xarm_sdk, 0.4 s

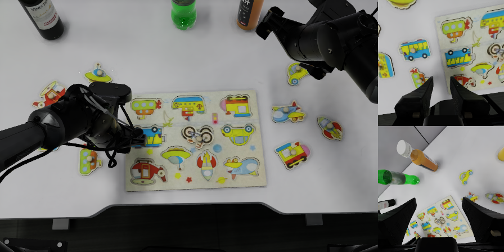R 388 -176 201, 47 16 -87, -45 -81 -39, 97. L 238 151 62, 4 -3 -100, -14 -99 3, 35. Camera 5 1 853, 32 0 -95, 0 -100 0
right.set_servo_cartesian([388.0, -176.0, 201.4, -156.0, -17.8, -36.9])
right.set_gripper_position(827)
left.set_servo_cartesian([238.1, 151.3, 61.5, 178.4, -2.7, -7.9])
left.set_gripper_position(295)

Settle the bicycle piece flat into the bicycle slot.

right.set_servo_cartesian([333.8, -80.5, 134.4, -166.2, -3.3, -42.3])
right.set_gripper_position(830)
left.set_servo_cartesian([238.8, 144.3, 38.3, 179.2, -2.0, -7.5])
left.set_gripper_position(289)
